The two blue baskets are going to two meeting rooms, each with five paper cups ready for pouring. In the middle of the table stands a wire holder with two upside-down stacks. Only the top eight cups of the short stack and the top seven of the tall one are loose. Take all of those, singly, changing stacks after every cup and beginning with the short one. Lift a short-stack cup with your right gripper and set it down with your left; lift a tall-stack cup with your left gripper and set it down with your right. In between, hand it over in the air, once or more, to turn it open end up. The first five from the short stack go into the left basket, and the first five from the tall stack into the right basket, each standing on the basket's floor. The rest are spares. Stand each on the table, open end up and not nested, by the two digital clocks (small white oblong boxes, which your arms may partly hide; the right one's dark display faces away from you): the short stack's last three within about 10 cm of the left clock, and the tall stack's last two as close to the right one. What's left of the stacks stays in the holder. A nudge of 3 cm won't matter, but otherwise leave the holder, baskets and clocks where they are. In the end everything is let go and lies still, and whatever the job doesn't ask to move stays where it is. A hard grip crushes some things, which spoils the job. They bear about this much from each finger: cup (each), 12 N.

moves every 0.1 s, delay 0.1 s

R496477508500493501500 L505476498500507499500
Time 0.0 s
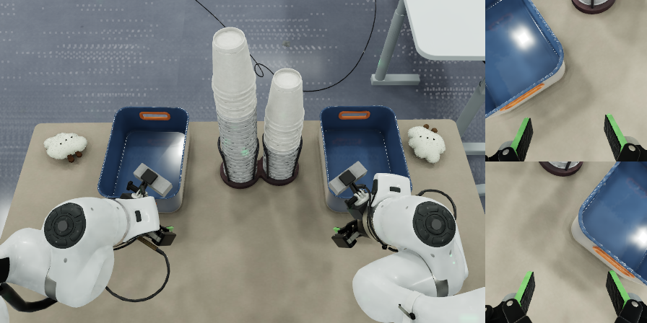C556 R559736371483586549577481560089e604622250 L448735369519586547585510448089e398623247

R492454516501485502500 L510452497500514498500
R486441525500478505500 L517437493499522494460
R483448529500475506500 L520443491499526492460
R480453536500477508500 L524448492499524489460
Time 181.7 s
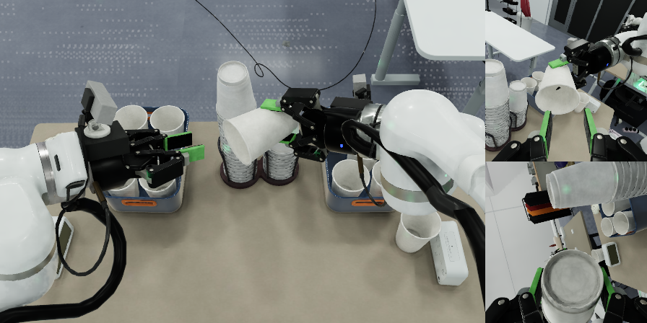C556 R509661382413531539522594474068e604622250 L481647360587526542549466420044e374629230

R493493487484508511500
R496495491490506508500
R499498496495503504500
hold
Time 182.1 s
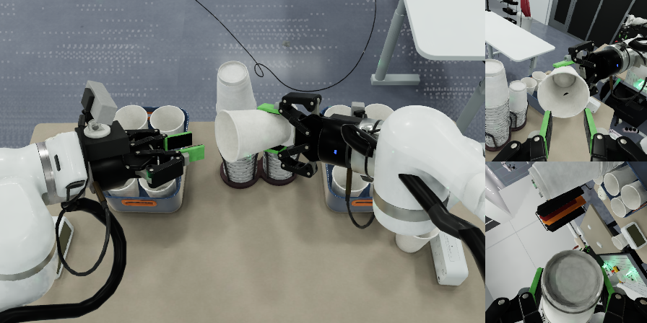C556 R505658376414526543501586449068e605623245 L481647360587526542549466420044e374629230

hold
hold
L514506510500501502500
L528511519499501503500
L536512524
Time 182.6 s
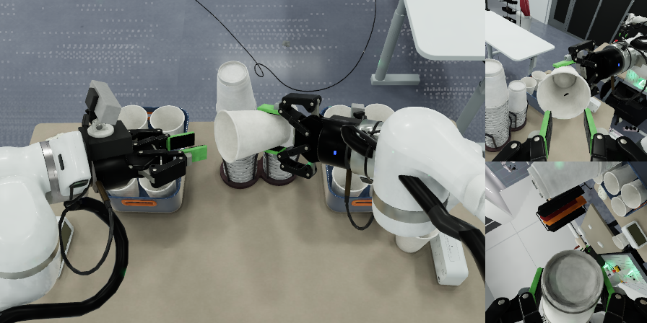C556 R505657376414526543500585448068e605623245 L484649361587527542549467419044e376628232

L531508519
L515502508500500499513
L505501503500500500513
L504500503500500500511
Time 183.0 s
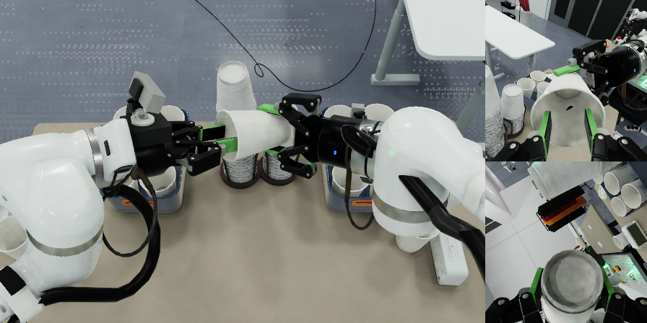C556 R505657376414526543500585448068e605623245 L494652368586529541549467420050e384624242

L509502504
L513503506
L514503507
L508502504
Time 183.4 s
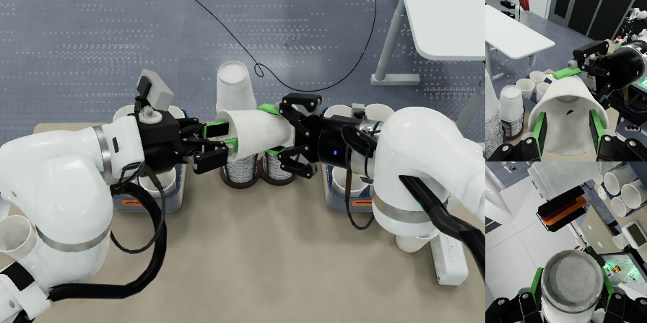C556 R506658376414526544499585448068e605623245 L497653369586529541550467420057e385624244

R497499498 L504501502
R496499497 L502501501
R496499498 L502501501
R497499498 L502501501
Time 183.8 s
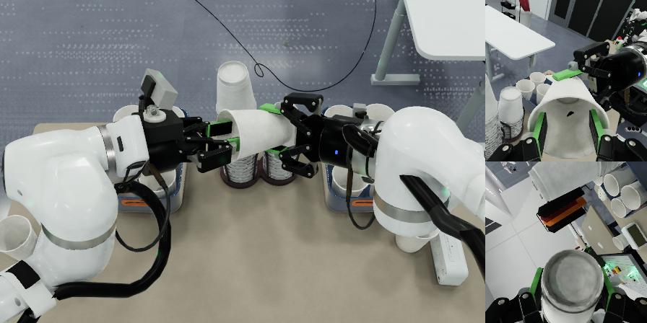C556 R506658376414526544499585448068e605623245 L498653370586529541550467420056e386624245

R497499499 L502501501
R498499499 L503501501
R498499499 L503501501
R498500499 L503501501
R498500499 L502501500
R498500499 L502501500
R498500499 L503501500
R498500499 L503501500
R498500499 L502501501
R498500499 L502501501
R499499498500499500521 L501501500
R501499498500499500521 L500500499
R512496493500500500519 L483497493
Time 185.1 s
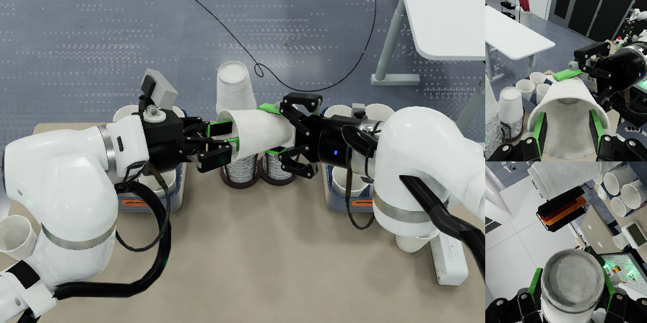C556 R506657376414526543500586448070e605623245 L498653370586529541550467420056e386624245

R528496493500502500509 L466493487499500502500
R530495489 L451503486493499508500
R526496490 L450517492488498513500
R519498495501500498500 L448532501485496519500
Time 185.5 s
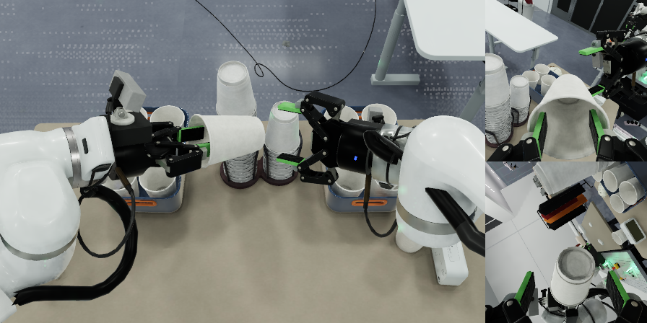C556 R513654371413525543499586448089e610624238 L484653366584537541553466422056e381626236

R516498496502500498500 L446535503483495521500
R513498497509498495500 L443537502483493523500
R511499496517496491500 L444535503484493522500
R509498496523494488460 L446536504484492522500
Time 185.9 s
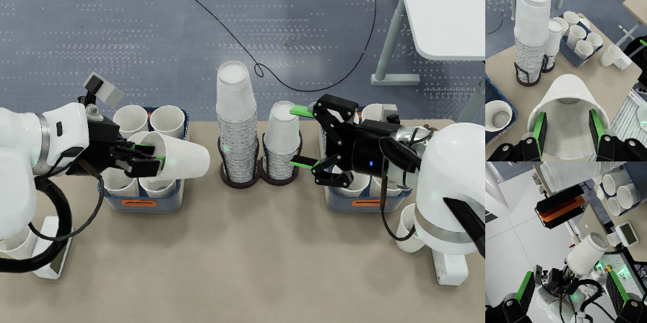C556 R517653369413526542504589454089e612625234 L463667366568565535567466434056e385626230

R508498496526493487460 L445536505484491521500
R507498496527493486460 L445535505485490520500
R508499497527493486468 L445535504486490519500
R508498496526493486479 L444535504486489519500
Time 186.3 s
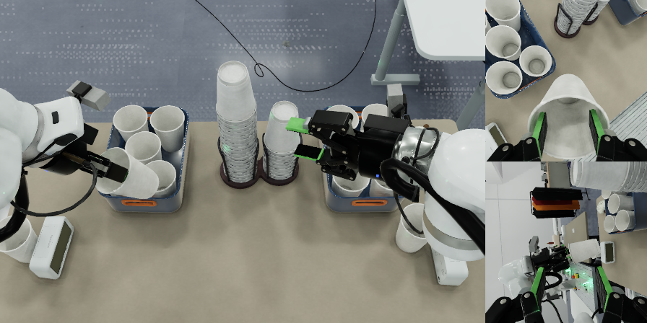C556 R518651366413526542525597492066e613626231 L440682368541588524583475451056e392624235

R507498496527493486489 L444534505486489519500
R507498496527493486500 L446533505487489517500
R507498496527493487500 L448532505488488516500
R507498496527493487500 L462523502491491511500
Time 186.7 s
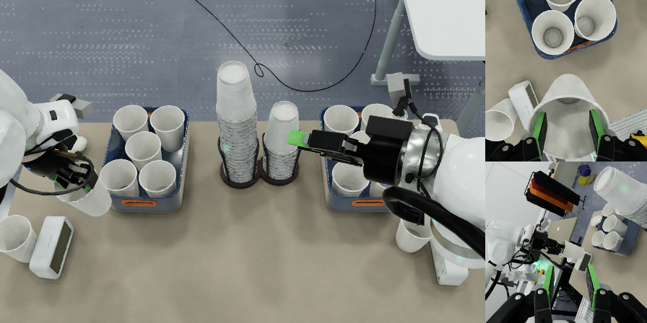C556 R520649363413526542544581539044e615627227 L414700369510599507595492471056e397623246

R508498496527493486500 L475515501494494508500
R508499497526493486500 L489504500498497503500
R507498497525493487500 L496501500
R506499498518495491500
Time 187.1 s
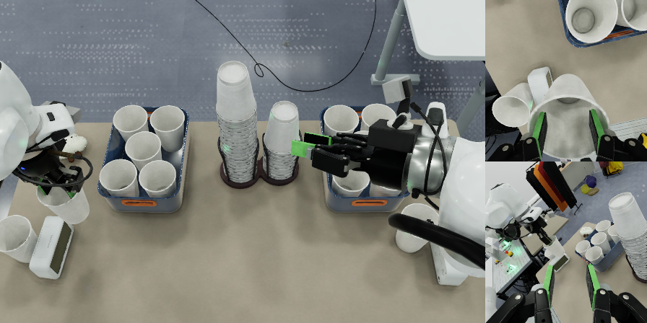C556 R521648360413526542550548572044e617628224 L405705370500600500598500479056e398622251

R506500500512498494500
R505501502506500497500
R504502503
R503502503
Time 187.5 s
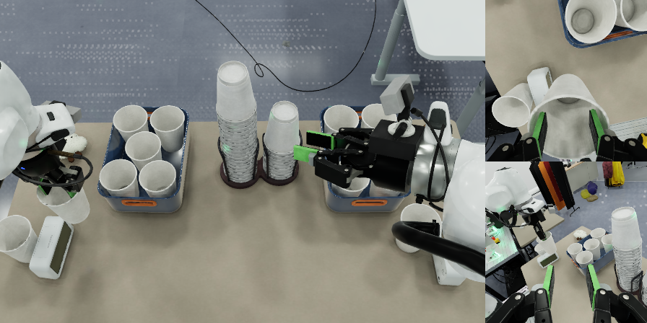C556 R522647359413526542549533581044e618629223 L405705370501600501598500479056e398622251

R504501503
R504501503
R504501503
R502501502
hold
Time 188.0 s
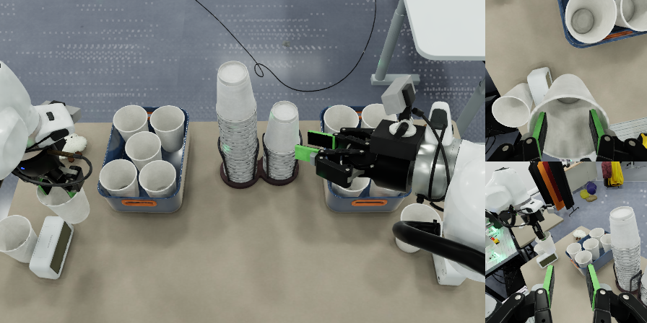C556 R523647359414526543550533580044e618629223 L405705370501600501598499479056e398622252

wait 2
L499516500500500501500
L498532501
L498551502
L499556502501500501500
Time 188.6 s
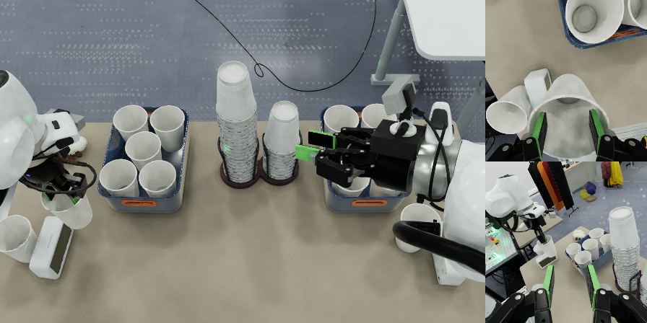C556 R523647359414526543550533580044e618629223 L405714370500600500598500479056e398623253

L499552500
L499545501
L500530501
L500521501
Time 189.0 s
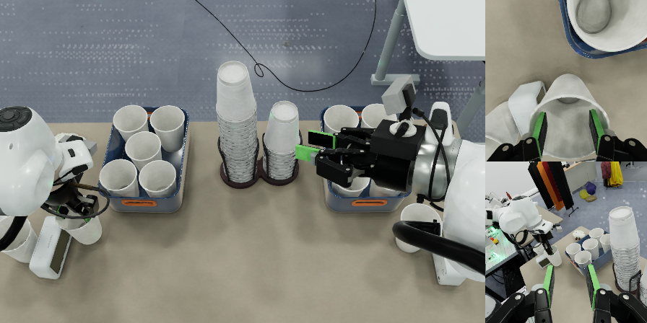C556 R523647360414526543550533580044e618629223 L404735370499600500598501479056e399623259

L500509500
L500504500
L500501501500500500487
L500500501500500500487
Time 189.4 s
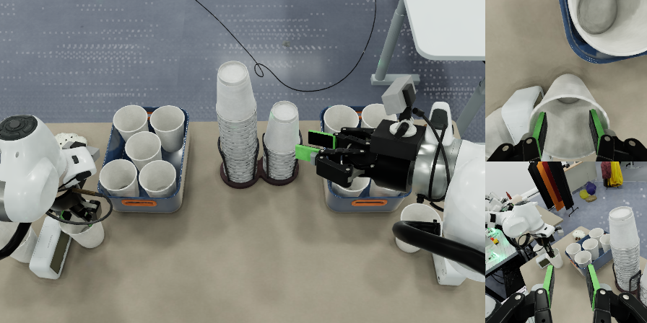C556 R523647360414526543550533580044e618629223 L404739370499600500598501479056e399623261

L500500501500500500489
hold
hold
hold
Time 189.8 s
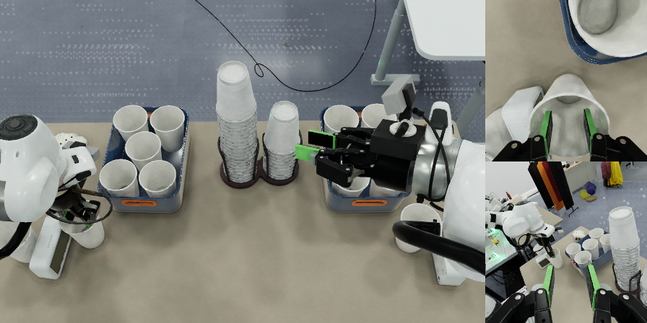C556 R523647360414526543550533580044e618629223 L404739370499600500598501479043e399623262

hold
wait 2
L502479501
L504457502501501499500
L516446506505503497500
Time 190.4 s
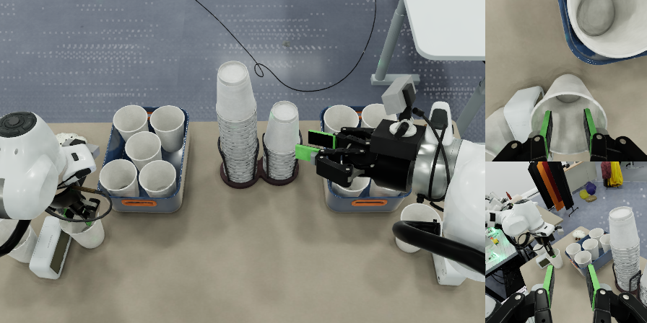C556 R523647360414526543550533580044e618629223 L405734371500600501598501478043e399623260

L527454510509505495500
L541466517512507493540
L546465522514508491540
L548463522515508491540
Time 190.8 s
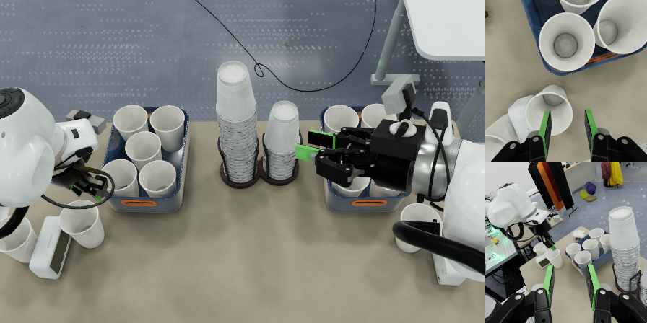C556 R523647360414526543550533580044e618629223 L418715377508598515595497470050e398623252

L547464521515509491534
L548465521515509491525
L547464522515508491517
L547464522515508491507
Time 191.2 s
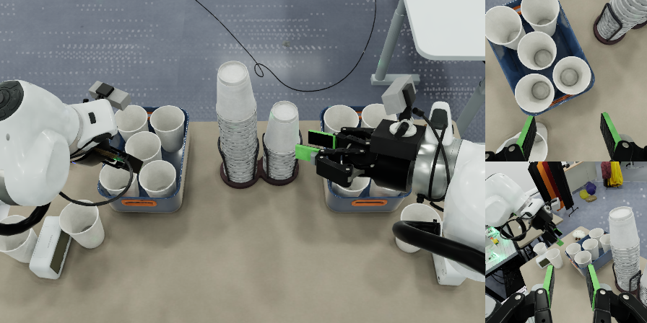C556 R523647360414526543550533580044e618629223 L438699387524591535590493457085e398622250

L548464522515509491500
L547464523515509491500
L547464524516509491500
L548463523516509490500
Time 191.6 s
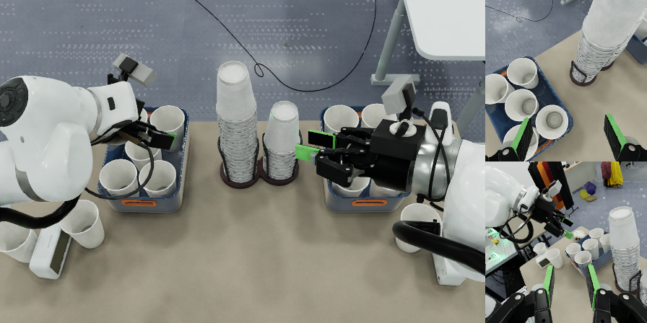C556 R523647360414526543550533580044e618629223 L458683396540577550582494444089e399623252

L548464523515509490500
L546465523514508491500
L544465522514508491500
L532474516511506494500
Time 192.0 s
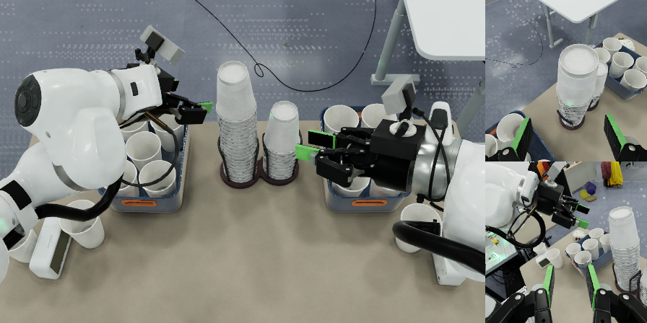C556 R523647360414526543550533580044e618629223 L478667406556558559574497433089e402623259

L521483511507504496500
L508492505503502498500
L502497502
hold
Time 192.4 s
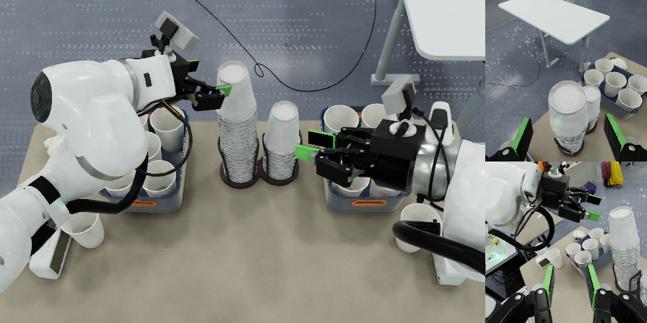C556 R523647360414526543550533580044e618629223 L486661410562550561570500429089e406624264

hold
hold
hold
L510507508
L520515517
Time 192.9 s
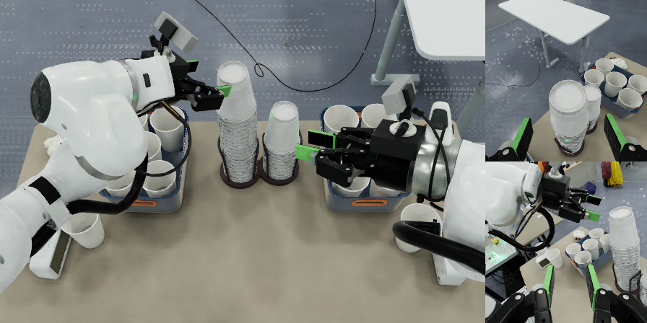C556 R523647360414526543550533580044e618629223 L486662410562550561570500429089e407624265

L527520526
L525519526
L515510516500499500479
L508506509500499500479
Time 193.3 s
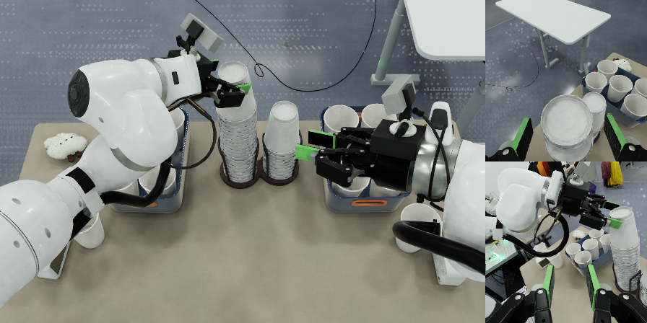C556 R523647360414526543550533580044e618629223 L495670419562550560570500429088e413627274

L503506503500500500481
L501509502500500500491
L500512501
L499513500
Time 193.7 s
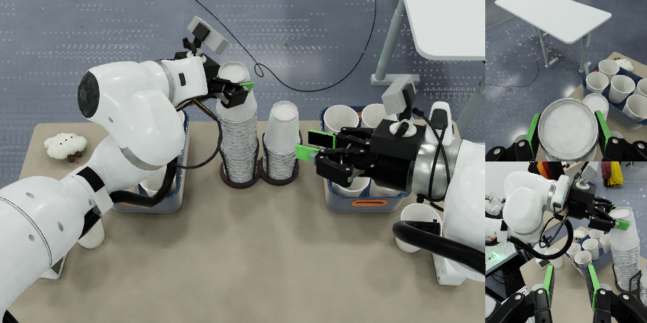C556 R523647360414526543550533580044e618629223 L497673420562550560570500429068e415629277

L499511500
L499510500
L499497500
L499485500
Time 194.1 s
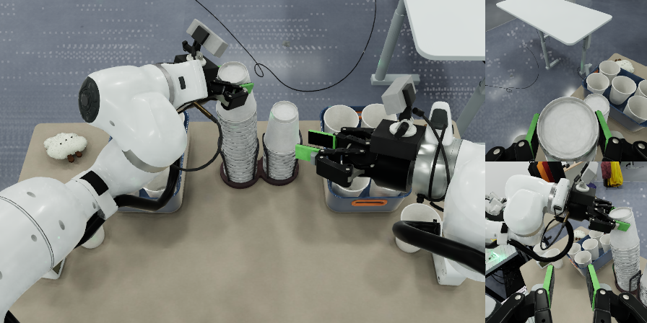C556 R523647360414526543550533580044e618629223 L497674420562549561570500429068e415629277

L499461500
L500445500
L500443499
L499448499
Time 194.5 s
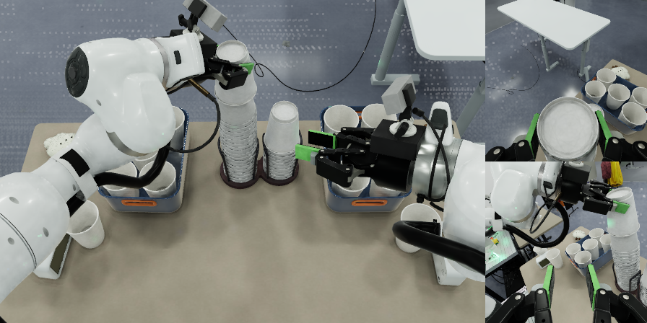C556 R523647360414526543550533580044e618629223 L497656420562550561570500429068e413627274

L500461487
L501471476
L501490466490496492500
L500500465480491484500
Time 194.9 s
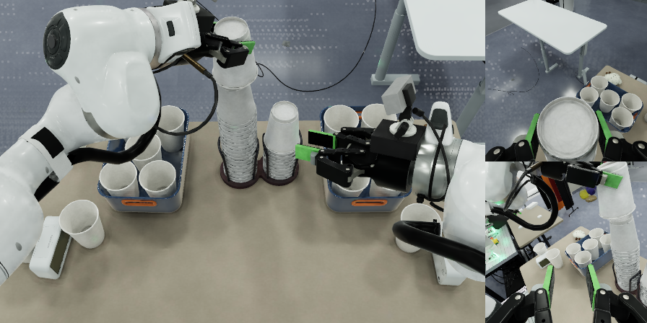C556 R523647360414526543550533580044e618629223 L497641413563550560571496429068e410626270

L499507468477491482500
L500505470478491481500
L501508475477491481500
L500512478477491481500
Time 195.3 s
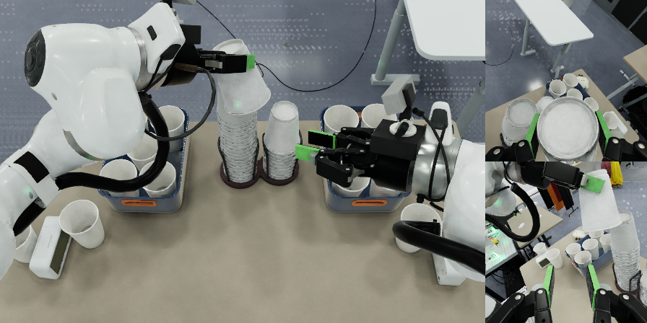C556 R523647360414526543550533580044e618629223 L498642402568550553573460445068e405624262

L501512481477491481500
L500512481478491481500
L500511481478491481500
L500511481477491481500
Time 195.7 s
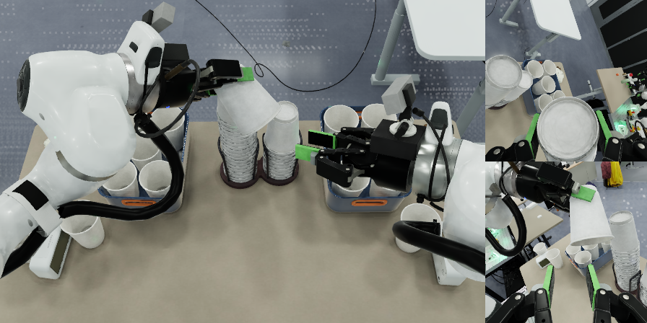C556 R523647360414526543550533580044e618629223 L498647392577546545559422479068e401623257

L500512482477491481500
L500511482478491481500
L500511481478491481500
L500511481477491482500
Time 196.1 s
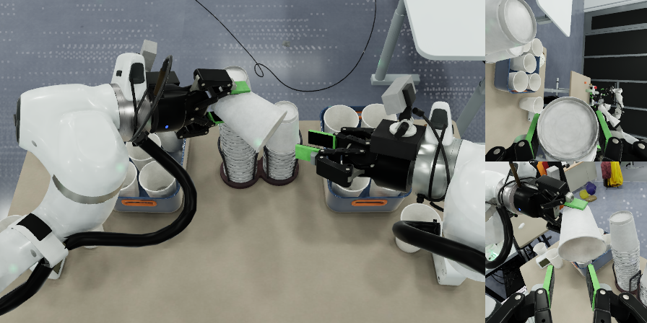C556 R523647360414526543550533580044e618629223 L499652385583537541534407515068e397623253

L500511482478491482500
L500511483479491482500
L500508487485493487500
L500505491491496492500
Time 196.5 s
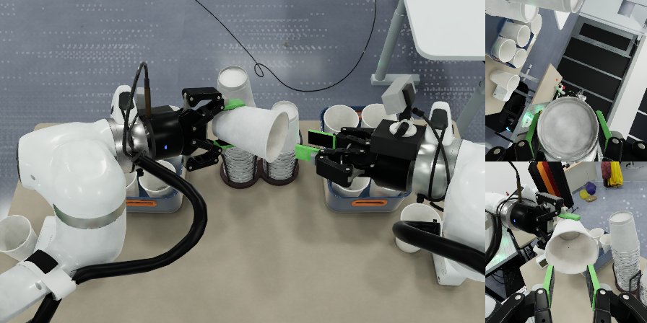C556 R523647360414526543550533580044e618629223 L499656378586528542508411545068e393623249

L499500498496498496500
L500502499
hold
hold
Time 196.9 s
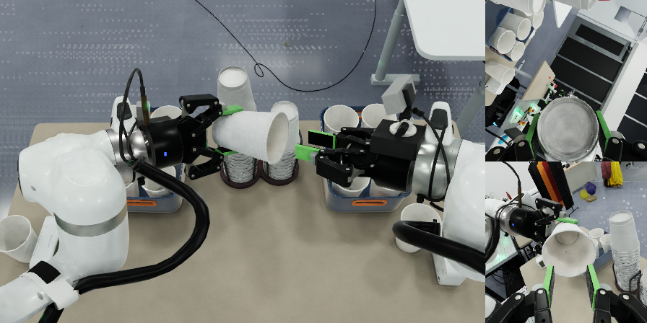C556 R523647360414526543550533580044e618629224 L499657376587525543500414552068e392623248

hold
R488504506499498501500
R477508511499496502500
R469510517500497501500
R471508516
R483502507501501500512
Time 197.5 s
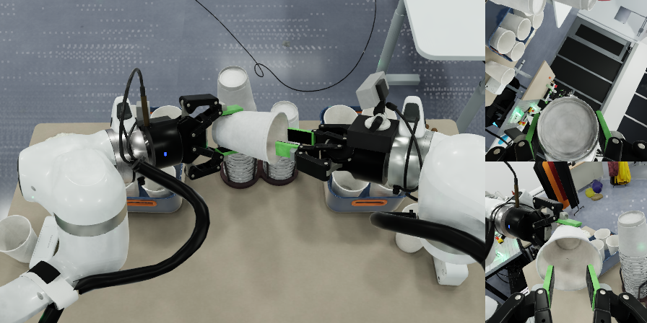C556 R515651363412525539546535582044e615626231 L499657376587525543500414552068e392623248

R494500502500500500512
R498500502500500500510
R493502503
R488504505
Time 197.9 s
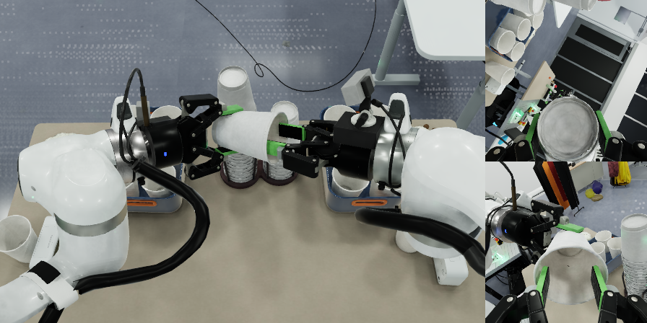C556 R510651366412525539546535582056e613625235 L499657376587525543500414552068e392623248

R486504506
R490503503 L504499497
R494503501 L505498496
R496502499 L506498494
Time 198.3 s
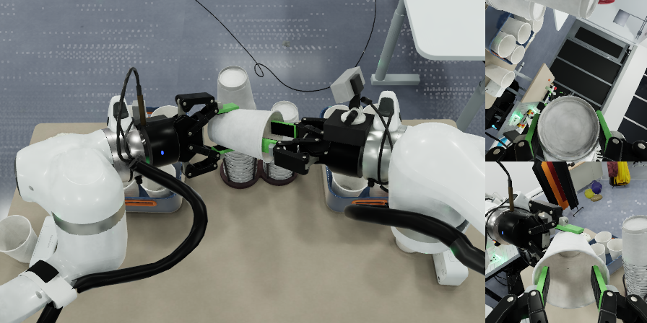C556 R507652367412525540547535581056e611624238 L497658377586526544499414552069e392623248

R496502499 L506498495
R496502499 L505498495
R496502499 L505498495
R496502500 L505499496
R496502500 L505499496
R496502500 L505499496
R496502500 L505499496
R496502500 L505499496
R496502500 L504499496
R496502500 L504499496
R496502500 L504499496
R496502500 L504499496
R496502500 L504498496
R498501499 L503498495500501500521
R499501498 L502498495500501500521
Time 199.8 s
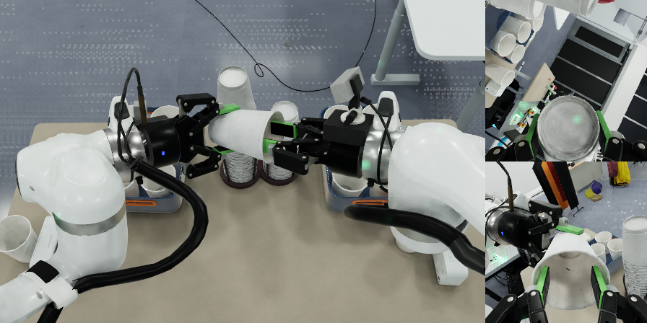C556 R507652367412525540547535581056e612624237 L498658377586526544499414551069e391623247

R516498491 L490495491500501500519
R533495485499501498500 L474496491499499501509
R548504480494503492500 L470494488
R549517480489504486500 L476495488
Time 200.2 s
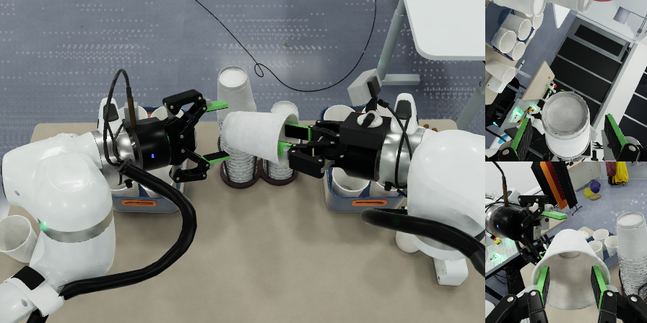C556 R516651364413528541549535580056e614626232 L493655373587525543499414551089e388624243

R550532485485506480500 L483499493501501501500
R553536486483508478500 L486499495502501502500
R555538485482509476500 L489499495510503505500
R553537484483508477500 L492498494517505509500
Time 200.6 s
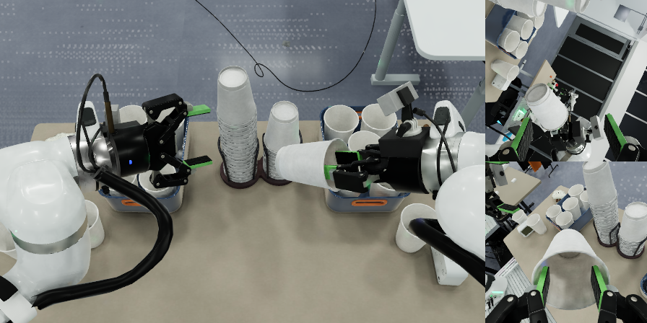C556 R535662359426555539563535569056e614629221 L487653370587525542501413550089e383625238

R554536485484507479500 L494498494523507511460
R554535486484507479500 L494498495526507513460
R554535486485507479500 L494498494527507513460
R553535487485507480500 L494499494527508513467
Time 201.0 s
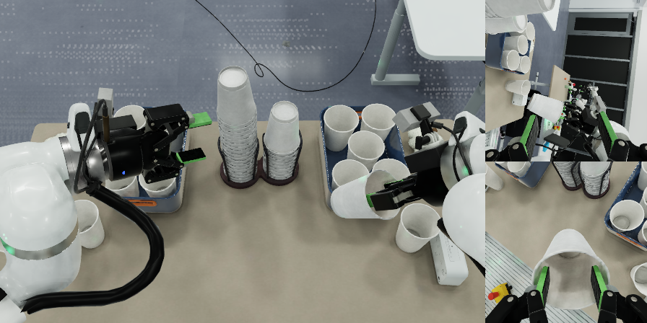C556 R560680352456586527582526552056e607630218 L485651367587525542522403513072e381626235

R553536488486507481500 L494498494527508513477
R554535488486506481500 L494498495527508513486
R551533488488506483500 L494498494527507513500
R549532488488506484500 L495498493527507513500
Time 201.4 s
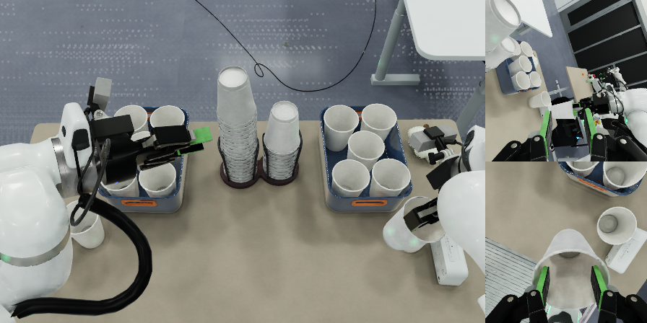C556 R583695347484598510591511539056e602628222 L484649364587525542540413470044e379627233

R537524491492504488500 L495498494527507514500
R523516495494502492500 L495498494527508514500
R509505498498501496500 L494498495526507513500
R503501499 L494499494525507512500
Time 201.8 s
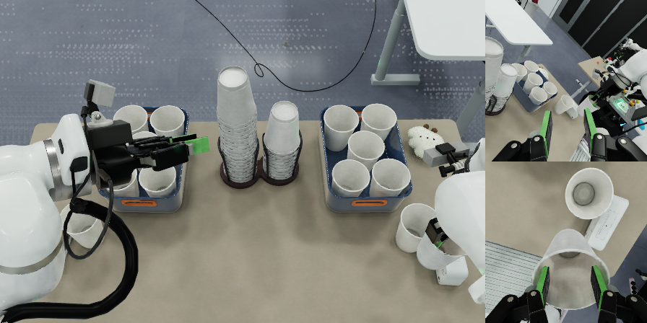C556 R597705344499600499594501534056e600627226 L483648361587526542549442434044e376628231

L495499496519505509500
L496500498512503506500
L497501501506501503500
L498502501
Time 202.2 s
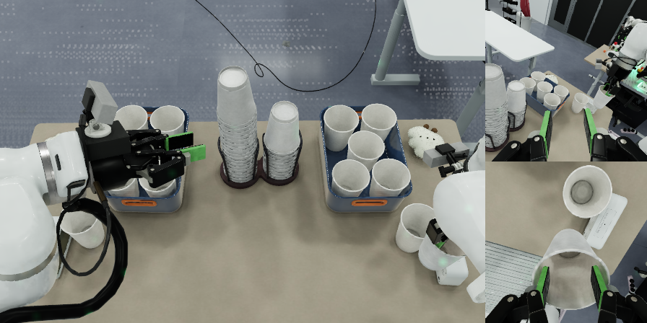C556 R597704344500600499594500533056e599627227 L482647359587525542549466420044e374629230

L498502501
L498501501
L498501501
L498501501
hold
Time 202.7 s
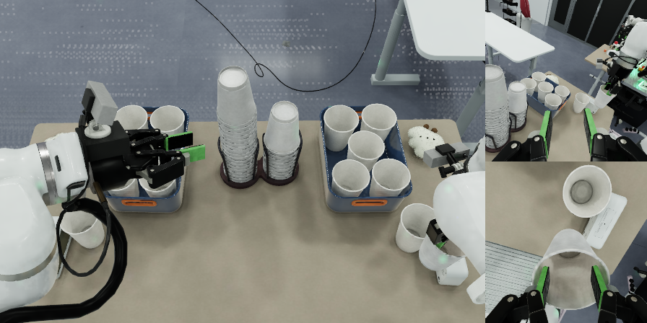C556 R597704343500600499594500534056e599627226 L481647360587525542549467419044e374629230

hold
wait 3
R500516501
R500532502
R499550503
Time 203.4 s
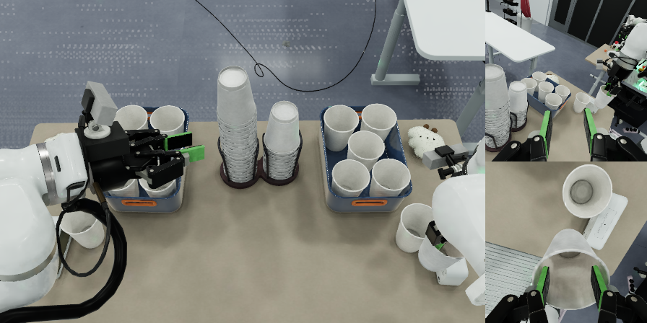C556 R597708343500600499594500534056e599627227 L481647360587525543549467419044e373629230

R499554503500500499500
R499550502
R499544502
R499530502
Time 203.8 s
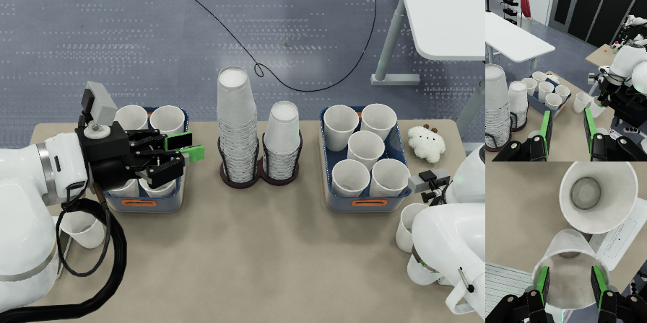C556 R597729344501600499594499534056e600625232 L481647360587525543549467419044e374629230

R499521501
R499509501
R499505501
R499501501500500501488
